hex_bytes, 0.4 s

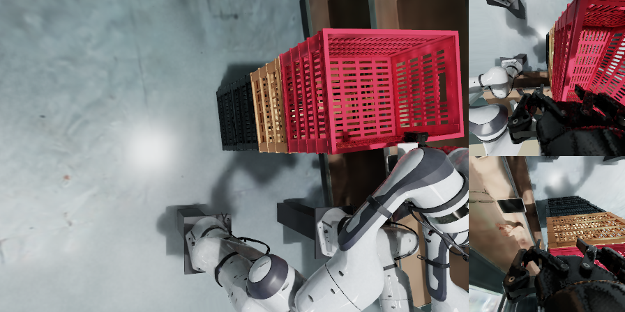R 959 991 -73, -3 94 35, -100 -2 -4, 88. L 701 748 -29, 18 98 8, -13 -6 99, 79. Camera 1901, 30 95 -3, 95 -30 0

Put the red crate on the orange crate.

done
